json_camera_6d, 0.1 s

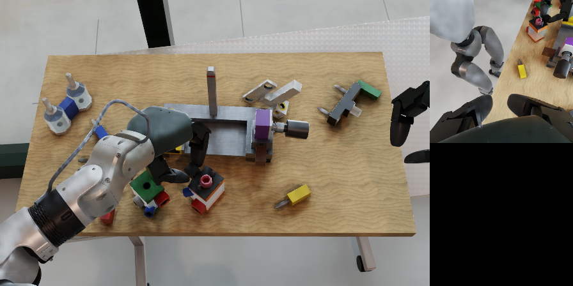R 241 8 613, -57 64 51, -36 -76 55, 18, tips -25 65 123, -23 89 119, -53 37 50. L -36 41 720, 42 68 60, 63 -70 35, 19, tips 17 68 118, 20 94 116, 49 35 46. Camera 803, -3 -46 -89
{"right": {"position": [0.241, 0.008, 0.613], "rotation": [-0.740, -0.129, -0.660, -0.358, -0.755, 0.549], "gripper": 0.018, "thumb": [-0.025, 0.065, 0.123], "index": [-0.023, 0.089, 0.119], "middle": [-0.053, 0.037, 0.050]}, "left": {"position": [-0.036, 0.041, 0.720], "rotation": [-0.657, -0.224, 0.720, 0.626, -0.695, 0.354], "gripper": 0.019, "thumb": [0.017, 0.068, 0.118], "index": [0.020, 0.094, 0.116], "middle": [0.049, 0.035, 0.046]}}

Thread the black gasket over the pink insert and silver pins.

{"right": {"position": [0.241, 0.008, 0.613], "rotation": [-0.740, -0.129, -0.661, -0.358, -0.756, 0.548], "gripper": 0.024, "thumb": [-0.025, 0.066, 0.122], "index": [-0.022, 0.089, 0.119], "middle": [-0.053, 0.037, 0.050]}, "left": {"position": [-0.037, 0.035, 0.710], "rotation": [-0.657, -0.228, 0.719, 0.628, -0.693, 0.354], "gripper": 0.035, "thumb": [0.018, 0.065, 0.118], "index": [0.020, 0.095, 0.116], "middle": [0.049, 0.035, 0.046]}}
